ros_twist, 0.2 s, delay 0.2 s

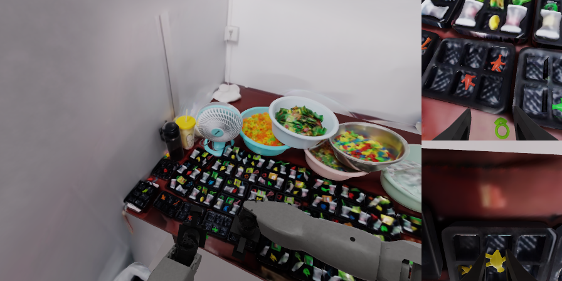R 474 -74 38, 0 -1 -100, 38 93 -1, 19. L 515 116 45, 71 -6 -70, -15 -99 -7, 41. Base. Camera 157 58 873, 72 0 -70, 0 -100 1

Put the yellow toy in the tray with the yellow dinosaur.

right_twist: {linear: {x: 0.001, y: 0.001, z: 0.002}, angular: {x: 0.01, y: 0.00, z: -0.01}}
right_gripper: {position: 0.012}
left_twist: {linear: {x: -0.002, y: 0.000, z: -0.002}, angular: {x: 0.00, y: 0.00, z: 0.00}}
left_gripper: {position: 0.042}
cmd_vel: {linear: {x: 0.000, y: 0.000}, angular: {z: 0.00}}
